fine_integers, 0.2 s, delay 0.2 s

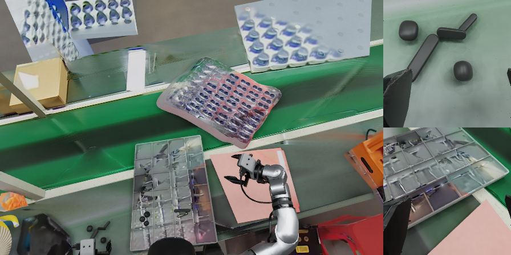R 346 -196 212, 37 78 -50, 90 -44 -1, 80. L 128 335 42, 70 0 -72, 1 -100 0, 80. Camera 63 -43 1138, 45 -2 -90, -7 -100 -1
34619,-19576,21180,-19847,-12379,-11327,7957,12827,33485,4175,-29115,-119,-11775,7980

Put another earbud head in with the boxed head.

34631,-19595,21176,-19863,-12376,-11323,7966,13193,32991,4059,-29195,3,-11893,7980
